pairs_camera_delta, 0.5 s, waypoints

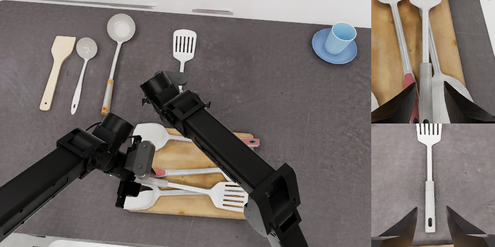R -20 -69 874, 5 -25 97, 100 8 -3, 38. L -91 140 782, 51 44 74, -19 90 -40, 37. Camera 854, 2 -43 -90

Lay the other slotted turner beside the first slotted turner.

R: position x=+0 y=+0 z=+0 rotation rx=-0.1 ry=+0.0 rz=+0.0 grip=+1 | L: position x=+22 y=+12 z=+33 rotation rx=+0.8 ry=-0.3 rz=-0.8 grip=+1
